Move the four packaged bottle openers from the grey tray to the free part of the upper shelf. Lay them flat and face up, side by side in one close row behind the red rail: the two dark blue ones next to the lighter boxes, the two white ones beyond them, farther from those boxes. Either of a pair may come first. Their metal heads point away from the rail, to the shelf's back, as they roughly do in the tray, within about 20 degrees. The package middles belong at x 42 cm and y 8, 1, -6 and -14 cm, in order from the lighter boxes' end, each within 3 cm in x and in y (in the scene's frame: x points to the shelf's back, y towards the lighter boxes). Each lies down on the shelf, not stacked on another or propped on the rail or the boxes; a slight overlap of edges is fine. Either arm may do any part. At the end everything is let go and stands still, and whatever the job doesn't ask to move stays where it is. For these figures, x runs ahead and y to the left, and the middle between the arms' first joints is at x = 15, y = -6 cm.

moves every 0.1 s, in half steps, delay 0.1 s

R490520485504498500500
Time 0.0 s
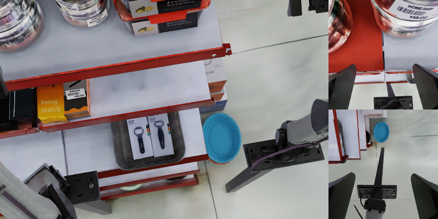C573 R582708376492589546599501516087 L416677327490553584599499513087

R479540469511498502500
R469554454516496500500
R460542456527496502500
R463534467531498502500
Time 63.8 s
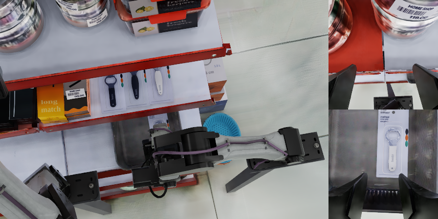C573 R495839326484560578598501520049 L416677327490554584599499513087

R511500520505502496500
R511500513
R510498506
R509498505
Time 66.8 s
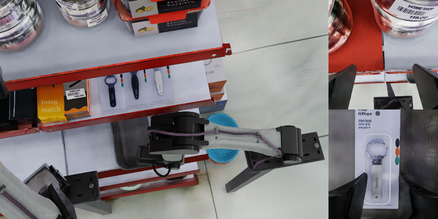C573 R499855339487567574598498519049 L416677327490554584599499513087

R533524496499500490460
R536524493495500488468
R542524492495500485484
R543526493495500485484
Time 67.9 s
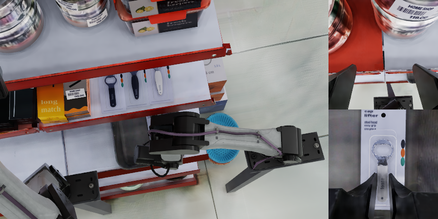C573 R495853339484566574598502519018 L416677327490554584599499513087

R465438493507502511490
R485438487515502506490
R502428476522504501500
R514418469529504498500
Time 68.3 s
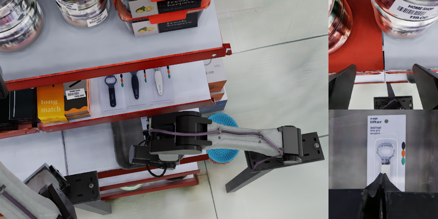C573 R490848337480564574598506520000 L416677327490554584599499513087

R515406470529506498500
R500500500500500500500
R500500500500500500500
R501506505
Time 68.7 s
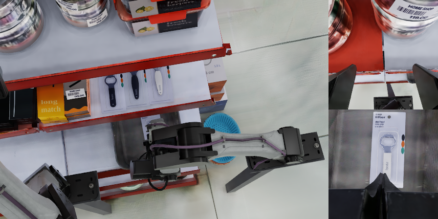C573 R491843332479559578597504523000 L416677327490554584599499513087

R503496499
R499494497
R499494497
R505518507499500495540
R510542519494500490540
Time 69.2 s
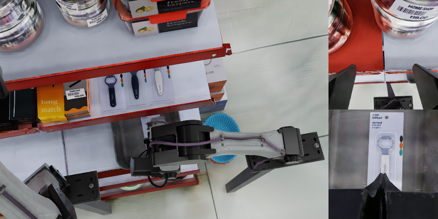C573 R491844333480560578597504522007 L416677327490554584599499513087

R489548531489502491536
R469542542485502494510
R468520532488502497506
R478506515492500498500
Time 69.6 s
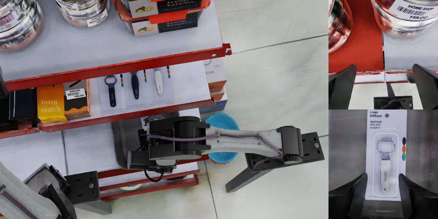C573 R487851338482564575598503520049 L416677327490554584599499513087

R500506500496498495500
R506506497499498495500
R506504497
R506504497
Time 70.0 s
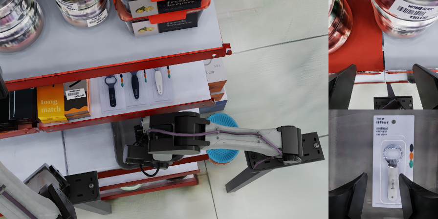C573 R487851339482565574598503520049 L416677327490554584599499513087

R517514498499500495500
R527524497499500490500
R540532498498500487500
R545536498499500486500
R542530499499500486500
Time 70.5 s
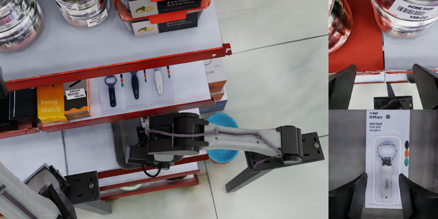C573 R491855338485566573598500521049 L416677327490554584599499513087

R540528498500500488500
R539526500500500488460
R539526500500500488460
R539522497497500489468
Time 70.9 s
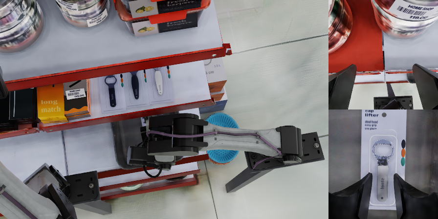C573 R491855338485565574598499521026 L416677327490554584599499513087

R538522494497500489484
R540522495497500489484
R540522495497500489484
R504494498497500498490
R469464498498500508490
R457452498497500512490
R444438498498500515490
R438432499497500517490
